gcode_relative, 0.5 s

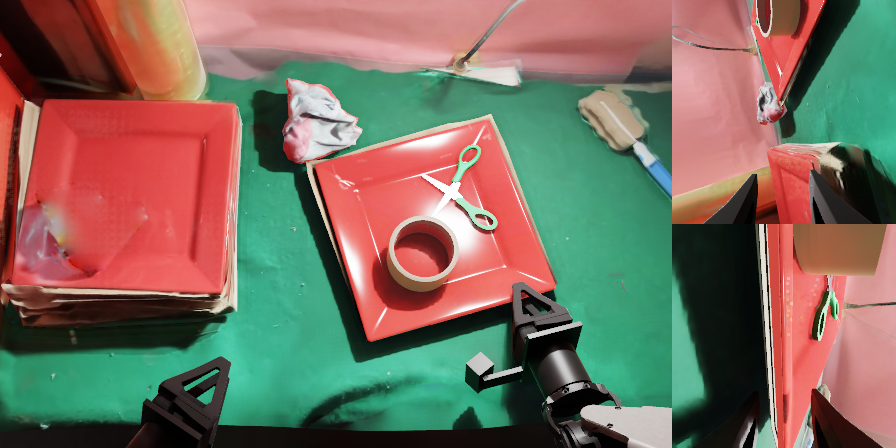R 389 -193 27, 90 21 -39, 38 9 92, 32. L 284 172 143, 77 -50 -40, -31 25 -92, 31. Camera 166 49 946, 34 -1 -94, -3 -100 0

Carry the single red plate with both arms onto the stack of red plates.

T1 G91 G1 X-0.7 Y-2.6 Z-3.9 A-0.3 B0.4 C1.3 S0.0
T2 G91 G1 X6.5 Y-4.4 Z-2.9 A0.1 B0.2 C-0.1 S30.9
